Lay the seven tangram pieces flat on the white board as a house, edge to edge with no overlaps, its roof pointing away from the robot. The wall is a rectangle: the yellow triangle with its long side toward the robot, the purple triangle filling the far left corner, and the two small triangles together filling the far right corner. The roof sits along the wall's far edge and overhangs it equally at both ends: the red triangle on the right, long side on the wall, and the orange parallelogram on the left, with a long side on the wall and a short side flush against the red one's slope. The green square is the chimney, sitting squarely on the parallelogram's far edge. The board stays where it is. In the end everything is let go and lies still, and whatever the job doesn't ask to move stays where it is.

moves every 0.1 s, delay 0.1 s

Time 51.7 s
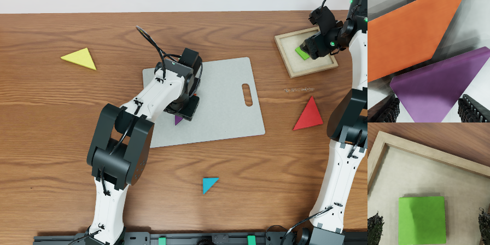C570 R599713394473583549583495555070 L496722337501600502592499462043

R494539494492499503500
R495537494493499502500
R495530497495499502500
R495526497495499502500
R495526497495499502500
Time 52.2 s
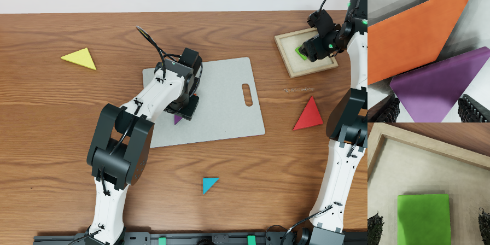C570 R599717393472584547583497555070 L495722337500600503592501462043

R495526497495499502500
R495522497496499502500
R496514498
R498503500
hold
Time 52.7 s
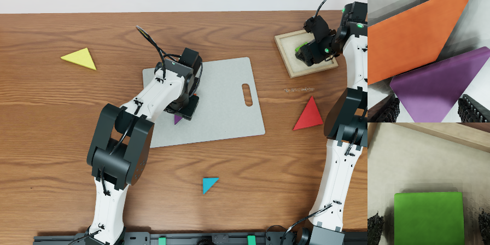C570 R598723392471586543583500555070 L495722337500600503592501462042

hold
hold
hold
hold
hold
